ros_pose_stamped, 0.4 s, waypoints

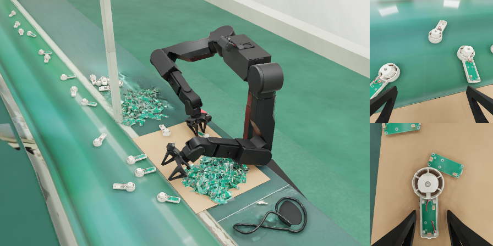R 189 -48 19, -12 32 -94, 93 37 1, 43. L 449 226 66, 80 -2 -60, -2 -100 1, 99. Camera 823 1487 1213, -28 -78 -56, -94 34 0
right_pose: {position: {x: 0.1892, y: -0.0477, z: 0.0188}, orientation: {x: -0.554, y: -0.814, z: -0.101, w: 0.142}}
right_gripper: {position: 0.0428}
left_pose: {position: {x: 0.4485, y: 0.2260, z: 0.0664}, orientation: {x: 0.894, y: -0.005, z: 0.448, w: 0.008}}
left_gripper: {position: 0.0991}

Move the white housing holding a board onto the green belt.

right_pose: {position: {x: 0.1866, y: -0.0482, z: 0.0102}, orientation: {x: -0.551, y: -0.816, z: -0.095, w: 0.145}}
right_gripper: {position: 0.0377}
